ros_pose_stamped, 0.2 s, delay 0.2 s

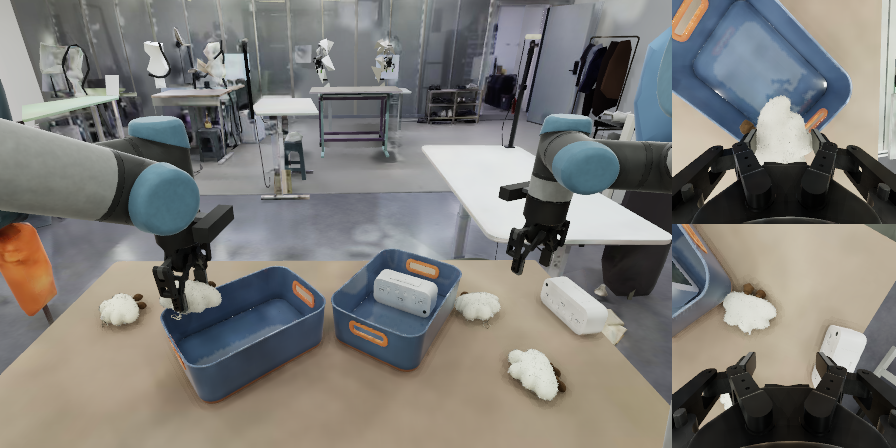R 606 -430 138, -1 0 -100, 41 -91 0, 72. L 481 237 157, 0 0 -100, -99 16 0, 63. Camera -64 -27 554, 90 1 -43, 1 -100 0
right_pose: {position: {x: 0.6059, y: -0.4295, z: 0.1376}, orientation: {x: -0.978, y: -0.209, z: 0.004, w: 0.000}}
right_gripper: {position: 0.0720}
left_pose: {position: {x: 0.4812, y: 0.2372, z: 0.1565}, orientation: {x: 0.649, y: -0.760, z: -0.003, w: 0.001}}
left_gripper: {position: 0.0633}

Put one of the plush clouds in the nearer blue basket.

right_pose: {position: {x: 0.5935, y: -0.5296, z: 0.1348}, orientation: {x: -0.995, y: -0.099, z: 0.003, w: -0.001}}
right_gripper: {position: 0.0722}
left_pose: {position: {x: 0.4968, y: 0.2203, z: 0.1559}, orientation: {x: 0.666, y: -0.746, z: -0.003, w: 0.001}}
left_gripper: {position: 0.0533}
